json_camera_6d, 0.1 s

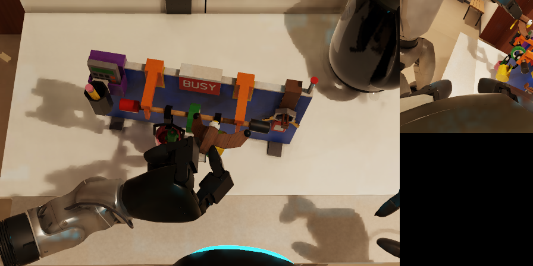R 250 129 695, -95 9 29, -11 -99 -5, 31, tips -30 63 127, -27 102 122, -56 44 54. L 5 18 658, 42 -73 54, 91 31 -28, 14, tips 6 76 129, 2 96 132, 43 41 59. Camera 871, 2 -40 -92
{"right": {"position": [0.250, 0.129, 0.695], "rotation": [-0.281, 0.083, -0.956, -0.113, -0.992, -0.053], "gripper": 0.031, "thumb": [-0.030, 0.063, 0.127], "index": [-0.027, 0.102, 0.122], "middle": [-0.056, 0.044, 0.054]}, "left": {"position": [0.005, 0.018, 0.658], "rotation": [-0.035, -0.601, -0.798, 0.908, 0.314, -0.276], "gripper": 0.014, "thumb": [0.006, 0.076, 0.129], "index": [0.002, 0.096, 0.132], "middle": [0.043, 0.041, 0.059]}}

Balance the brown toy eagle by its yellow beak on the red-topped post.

{"right": {"position": [0.250, 0.130, 0.696], "rotation": [-0.279, 0.083, -0.957, -0.113, -0.992, -0.053], "gripper": 0.029, "thumb": [-0.030, 0.064, 0.127], "index": [-0.027, 0.101, 0.122], "middle": [-0.056, 0.044, 0.054]}, "left": {"position": [0.066, -0.013, 0.638], "rotation": [0.015, -0.622, -0.783, 0.874, 0.389, -0.292], "gripper": 0.000, "thumb": [0.006, 0.076, 0.129], "index": [0.002, 0.097, 0.132], "middle": [0.043, 0.041, 0.059]}}
